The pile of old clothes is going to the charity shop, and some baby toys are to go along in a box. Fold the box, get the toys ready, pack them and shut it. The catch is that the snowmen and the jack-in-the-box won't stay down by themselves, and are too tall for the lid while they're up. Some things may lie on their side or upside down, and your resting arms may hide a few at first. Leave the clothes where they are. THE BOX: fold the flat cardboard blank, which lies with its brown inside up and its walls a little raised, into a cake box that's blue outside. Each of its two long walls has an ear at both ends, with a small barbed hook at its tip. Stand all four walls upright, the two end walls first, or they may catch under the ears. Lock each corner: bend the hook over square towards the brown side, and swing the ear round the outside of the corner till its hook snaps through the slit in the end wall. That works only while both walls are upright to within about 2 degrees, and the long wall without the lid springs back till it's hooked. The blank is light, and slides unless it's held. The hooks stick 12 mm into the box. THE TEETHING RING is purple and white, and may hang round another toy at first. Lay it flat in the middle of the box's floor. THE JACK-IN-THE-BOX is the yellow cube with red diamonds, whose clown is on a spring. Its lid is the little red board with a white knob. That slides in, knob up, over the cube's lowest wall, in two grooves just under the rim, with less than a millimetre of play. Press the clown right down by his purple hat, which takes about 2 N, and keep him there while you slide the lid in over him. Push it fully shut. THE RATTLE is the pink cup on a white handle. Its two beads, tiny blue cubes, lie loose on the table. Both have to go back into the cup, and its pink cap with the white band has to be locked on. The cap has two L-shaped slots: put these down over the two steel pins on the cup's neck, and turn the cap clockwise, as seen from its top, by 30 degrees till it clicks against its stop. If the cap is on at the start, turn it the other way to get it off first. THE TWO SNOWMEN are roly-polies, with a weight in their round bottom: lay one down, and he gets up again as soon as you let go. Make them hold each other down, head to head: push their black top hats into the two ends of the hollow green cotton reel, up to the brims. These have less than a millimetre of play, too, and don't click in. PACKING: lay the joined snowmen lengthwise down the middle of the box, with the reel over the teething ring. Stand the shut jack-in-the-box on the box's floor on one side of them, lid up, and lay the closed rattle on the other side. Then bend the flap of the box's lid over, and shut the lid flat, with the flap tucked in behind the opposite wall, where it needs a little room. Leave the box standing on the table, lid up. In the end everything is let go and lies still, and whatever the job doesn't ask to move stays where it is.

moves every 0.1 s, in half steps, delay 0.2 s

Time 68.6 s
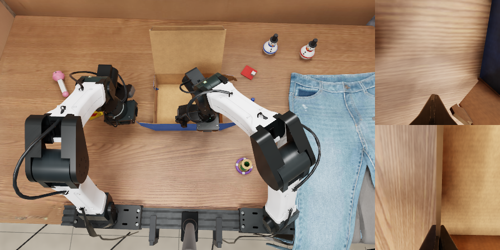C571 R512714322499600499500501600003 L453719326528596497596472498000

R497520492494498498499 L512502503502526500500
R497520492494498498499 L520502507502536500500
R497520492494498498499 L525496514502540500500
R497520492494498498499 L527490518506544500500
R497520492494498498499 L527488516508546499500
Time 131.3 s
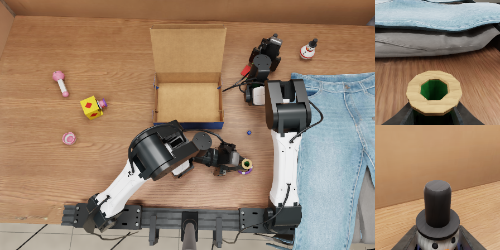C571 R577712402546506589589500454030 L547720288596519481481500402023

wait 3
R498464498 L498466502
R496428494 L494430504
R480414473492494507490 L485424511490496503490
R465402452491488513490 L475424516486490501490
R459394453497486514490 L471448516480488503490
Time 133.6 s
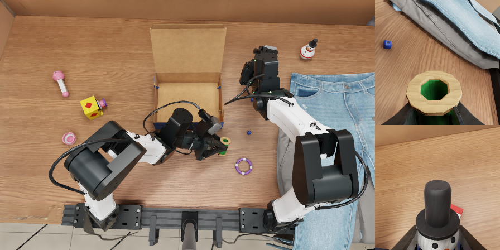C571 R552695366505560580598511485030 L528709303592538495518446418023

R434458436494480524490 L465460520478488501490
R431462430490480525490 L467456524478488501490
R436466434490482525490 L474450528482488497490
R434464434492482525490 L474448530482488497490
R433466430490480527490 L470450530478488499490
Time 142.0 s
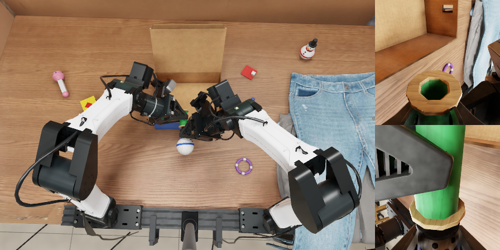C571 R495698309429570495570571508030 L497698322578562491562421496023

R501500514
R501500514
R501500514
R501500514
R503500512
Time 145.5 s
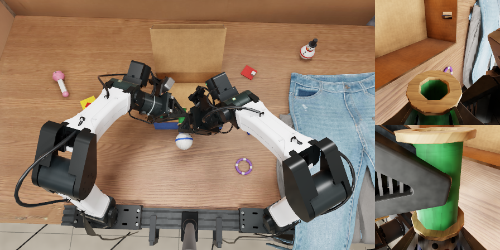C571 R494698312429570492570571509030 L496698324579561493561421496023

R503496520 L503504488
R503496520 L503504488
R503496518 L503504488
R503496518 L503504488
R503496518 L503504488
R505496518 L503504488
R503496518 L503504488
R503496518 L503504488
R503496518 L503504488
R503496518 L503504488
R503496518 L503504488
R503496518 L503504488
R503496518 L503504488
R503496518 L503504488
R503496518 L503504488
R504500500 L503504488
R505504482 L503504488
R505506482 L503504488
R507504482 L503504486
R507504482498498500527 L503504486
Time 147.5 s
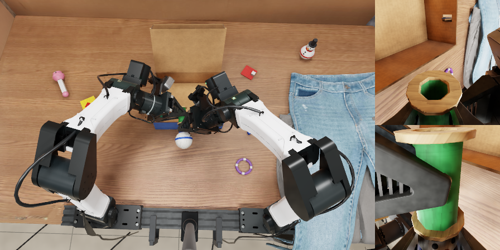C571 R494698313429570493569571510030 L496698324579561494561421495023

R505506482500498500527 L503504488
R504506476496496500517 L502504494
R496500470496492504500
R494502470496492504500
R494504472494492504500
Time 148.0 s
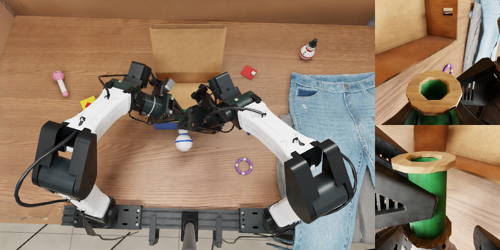C571 R496698314430571498571570509056 L496698322579561491561421496023

R492506474494492502500
R495504480494494502500 L498500504
R495504482494494502500 L498498506
R495504484496494502500 L496498506
R515486489 L496498506
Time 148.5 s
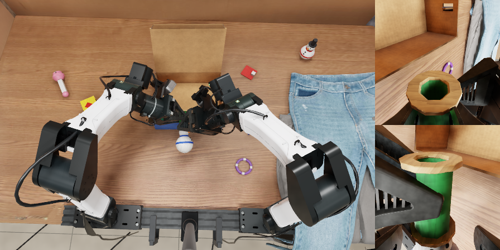C571 R496698313429571497570571509056 L496698321578561490561421496023

R536470494 L496498506
R545450507 L496498506
R548432525512500505500 L498498506
R549448551522510497500 L498498504
R555472569527520486500 L498498504
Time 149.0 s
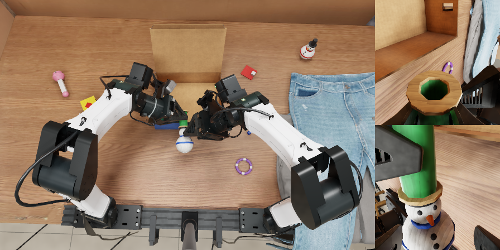C571 R501696308431571489571570505056 L496698321578561490561421496023

R563494578528528474500 L498498504
R572504584528534466500
R578508585528540462500
R584510585525544460500
R588514582523546460500
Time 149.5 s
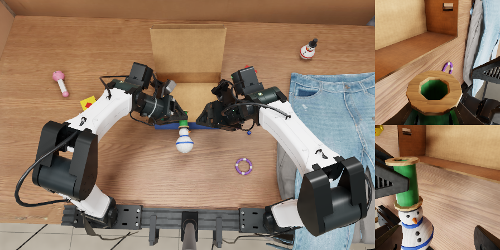C571 R511693317437577507578563506056 L496698321578561490561421496023

R591518578521546459500
R593522574519548459500
R597524572519548459500
R599526570519550459500
R603528567517550459500
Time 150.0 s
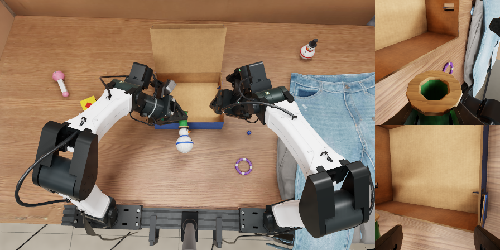C571 R524695332460585535589544495056 L496699321578562490562421496023

R602532565515552459500
R604536565513552459500
R606540561513552457500
R608538561513552457500
R608536559513554457500
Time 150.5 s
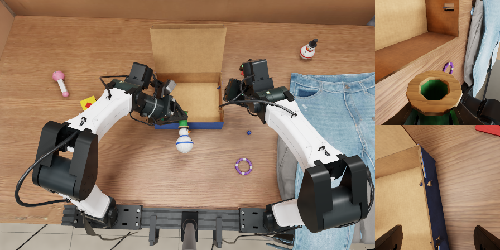C571 R537697345487583554594528479056 L496699321578562490562421496023

R610534557513554459500
R610528559517554459500
R610520561519554459500
R608516561519554459500
R606510563521554459500
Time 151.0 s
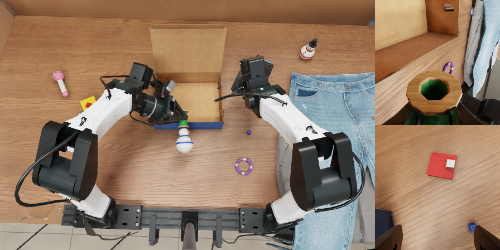C571 R550703355516577562591514460056 L496699321578562490562421496023

R607500567523552458500
R606498565525552458500
R606498561523554458500
R606500557523554458500
R604500555523554458500
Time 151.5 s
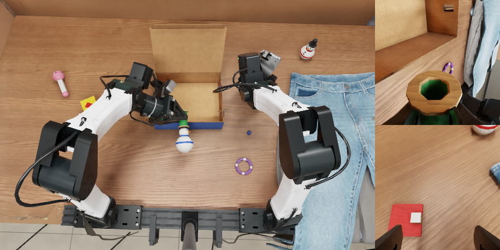C571 R565708369549560563579501438056 L496698321578562490562421496023

R604498551523554458500
R603500547521552459500
R601500546521552459500
R597502538517550459500
R586504526514546463500
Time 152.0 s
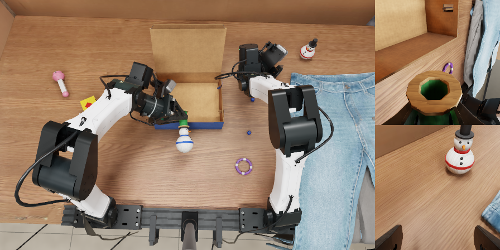C571 R578711381572540557562499422056 L496698321578562490562421496023

R573504515508542467500
R554502504502532476500
R548500501503530480500
R546500503505528482500
R544504503507526482500
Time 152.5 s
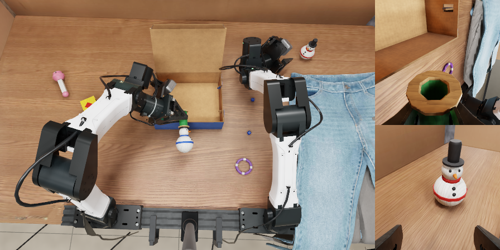C571 R588712389586523546547498412056 L496698321578562490562421496023

R544512499503526484500
R540516495499524486500
R538512496499522486500
R536510498501522488500
R536512498501522488500
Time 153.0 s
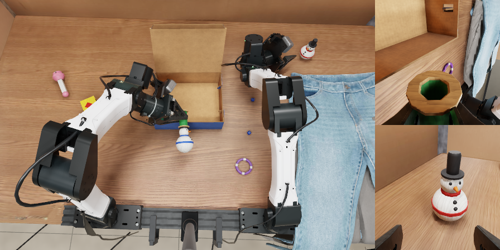C571 R592712393591514540540500408056 L496698321578562490562421496023

R532514492499520490500
R527514486497518492500
R523512486498516494500
R523510488500516496500
R521512489502514496500
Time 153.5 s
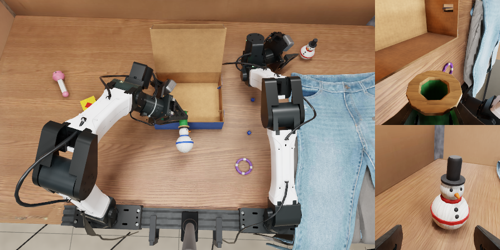C571 R594712394592511537537498407056 L496698321578562490562421496023

R521514487502514496500
R519514487500512496500
R513508491498508498500
R504498498
R500494500
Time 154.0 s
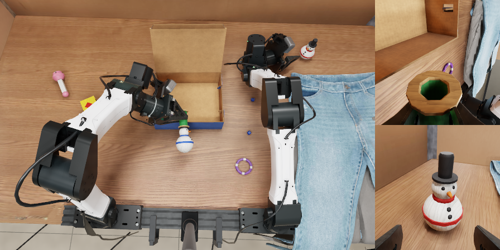C571 R597714393594509532532497405056 L496698321578562490562421496023

hold
hold
hold
R520494507504500498500
R541492509506500498500
R547496511
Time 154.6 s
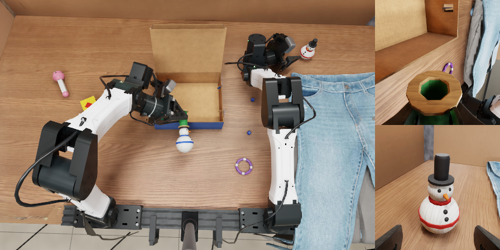C571 R597713392595508531531499405056 L496698321578562490562421496023

R547506513496496496500
R533510518496494498500
R523512521492492499500
R517510521494492500500
R517508519494492500500
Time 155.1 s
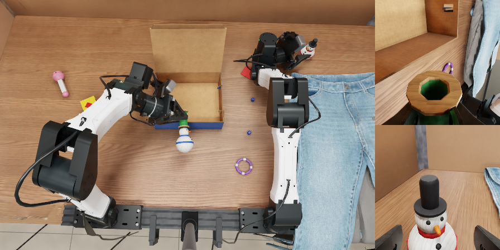C571 R607711393596505527527502404056 L496698321578562490562421496023

R511508515496492500500
R511510513496492500500
R511512515496492500500
R515512517496492500500
R515510515498492500500
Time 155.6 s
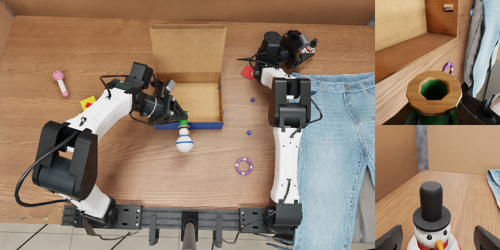C571 R610711395596505528528501404056 L496698321578562490562421496023

R509508513498492500500
R503508512498494500500
R497506512498492500500
R497506512498494500500
R497508510498494500492
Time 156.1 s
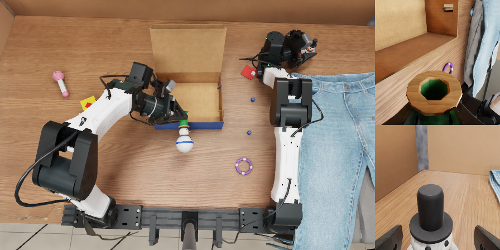C571 R612712395596505528528501404056 L496698321578562490562421496023

R499506508498494502492
R498506506498496502484
R498502504500498500484
R500498500500500500484
R500498500500500500484
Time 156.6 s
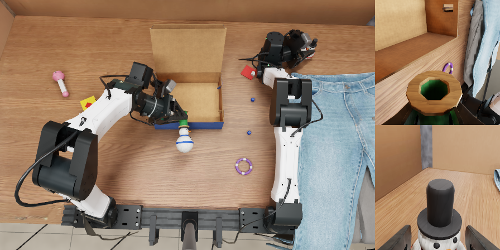C571 R611713396595506531531499405039 L496698321578562490562421496023

R500498500500500500484
R500500500500500500492
R500498500500500500492
R500500500500500500492
hold
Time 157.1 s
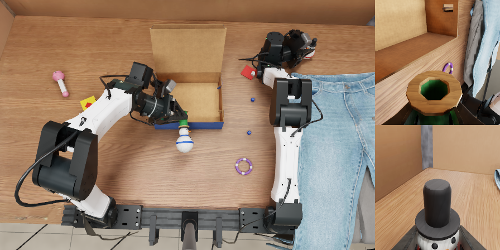C571 R611713396595506531531500405030 L496698321578562490562421496023

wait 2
R498470498 L491494491498512504490
R494440496 L481488479497522508490
R492428497 L481490487503526508490
R477420487496488498490 L475498490507532510490
R461408481494476494490 L467508484503538514490
R446402475488466493490 L461512479501544516490
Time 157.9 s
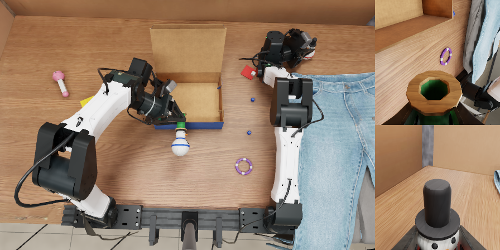C571 R611713396595508532532494405030 L495693317575564481564423493023

R431400480485460491490 L459512481505546516490
R419404485483454489490 L469520492507534510490
R415412485483452489490 L480526501506522506490
R417420481483452485490 L486530503500512506490
R420424479485454483490 L488530501496506506490
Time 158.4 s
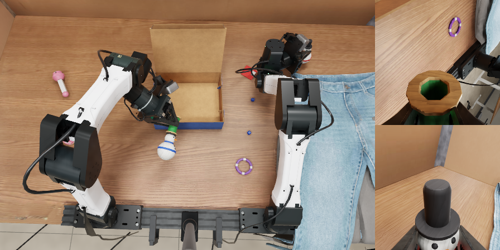C571 R601706389585513552553478418030 L489689313563569466566428476023

R420428477485454481490 L490528501494504506490
R418430477485452481490 L490528501492502505490
R418428477487452481490 L492524499492502505490
R418428477489452481490 L494514498
R416430475493450478490 L498504498
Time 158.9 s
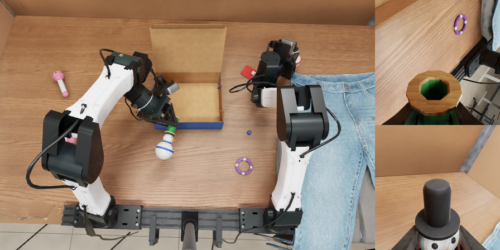C571 R589703383569516570570463439030 L488692313561570464566429475023

R416434473494450476490
R416438471494450476490
R416442471494450476490
R416440471496450474490
R416438469500450474490
